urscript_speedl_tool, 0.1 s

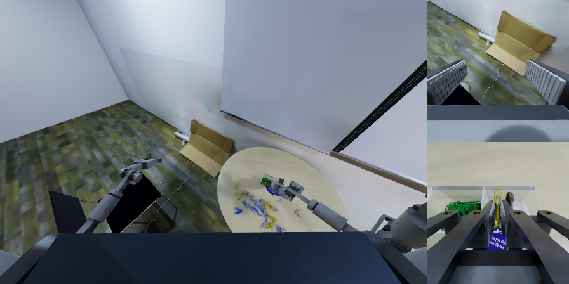R 469 851 421, 32 74 59, 88 -1 -47, 8. L -431 720 554, 3 65 76, 100 -3 -1, 81. Base. Camera 904, 0 70 71, 100 1 0

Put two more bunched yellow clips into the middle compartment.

speedl(in_tool([0.001, -0.006, -0.002, 0.00, 0.00, 0.00]), a=5) # right
rq_move(210) # right
speedl(in_tool([0.000, 0.000, 0.000, 0.00, 0.00, 0.00]), a=5) # left
rq_move(0) # left
set_base([0.000, 0.000, 0.00])
